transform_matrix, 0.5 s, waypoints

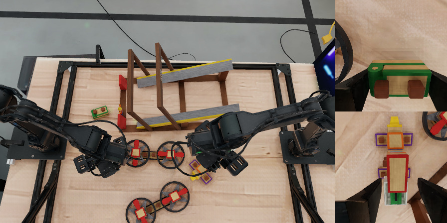R -59 -135 160, 0 0 -100, 77 64 0, 45. L -57 247 42, 0 1 -100, -48 88 1, 63. Camera -289 24 1029, 40 0 -92, 2 -100 1
right matrix: -0.637 0.771 0.005 -0.059 0.771 0.637 0.001 -0.135 -0.002 0.004 -1.000 0.160; gripper: 0.045
left matrix: -0.877 -0.481 0.003 -0.057 -0.481 0.877 0.012 0.247 -0.008 0.009 -1.000 0.042; gripper: 0.063

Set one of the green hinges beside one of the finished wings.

right matrix: -0.638 0.770 0.005 -0.059 0.770 0.638 -0.001 -0.135 -0.004 0.004 -1.000 0.160
left matrix: -0.869 -0.494 -0.003 -0.068 -0.494 0.869 0.006 0.243 -0.001 0.007 -1.000 0.039; gripper: 0.044
